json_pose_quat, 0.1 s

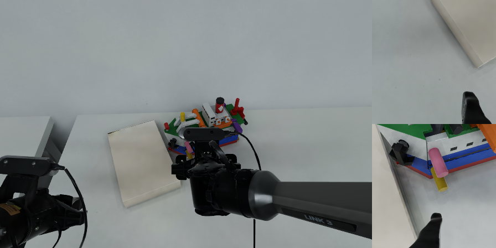R 351 0 113, 68 -3 -73, -3 -100 2, 80. L 227 264 175, 60 -9 -79, -14 -99 0, 26. Camera 37 36 585, 68 1 -73, -1 -100 -3
{"right": {"position": [0.351, 0.000, 0.113], "rotation": [0.012, 0.931, -0.010, 0.366], "gripper": 0.080}, "left": {"position": [0.227, 0.264, 0.175], "rotation": [0.024, 0.945, -0.064, 0.320], "gripper": 0.026}}

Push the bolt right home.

{"right": {"position": [0.337, -0.037, 0.121], "rotation": [0.003, 0.932, 0.000, 0.361]}, "left": {"gripper": 0.027}}
